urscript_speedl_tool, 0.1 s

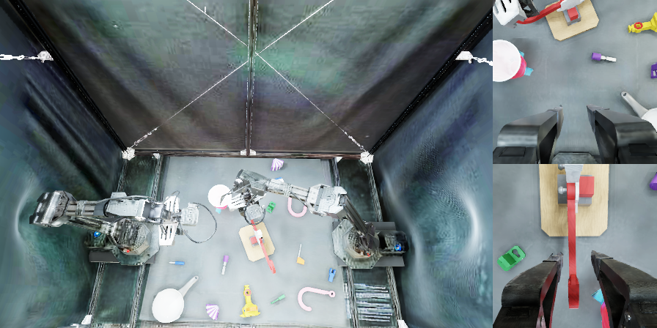R 28 1118 314, 15 91 -38, -93 0 -37, 28. L -192 940 218, 39 92 0, -1 0 -100, 23. Camera 1240, 1 90 44, 100 -1 0

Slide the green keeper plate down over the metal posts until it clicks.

speedl(in_tool([0.054, -0.004, -0.135, -0.01, -0.02, 0.06]), a=5) # right
rq_move(136) # right
speedl(in_tool([0.000, 0.000, 0.000, 0.00, 0.00, 0.00]), a=5) # left
rq_move(159) # left
